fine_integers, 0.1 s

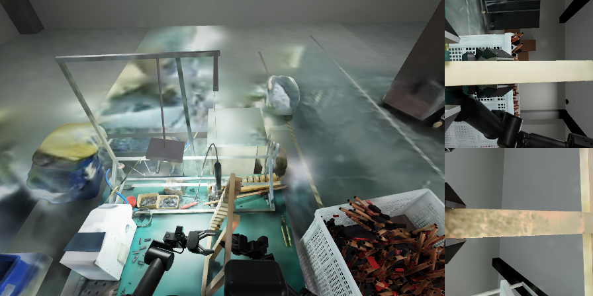R 351 86 307, 2 79 62, 100 -4 1, 30. L 353 134 255, -4 -100 5, -100 4 -2, 69. Camera -46 64 1303, 70 4 -71, 4 -100 -1
35118,8578,30744,-7167,-7091,-14926,2967,35264,13401,25481,11265,-12067,12179,6947

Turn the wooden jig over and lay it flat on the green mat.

34977,8341,31087,-7480,-7231,-14989,0,35003,17156,24798,11380,-12030,12146,7000
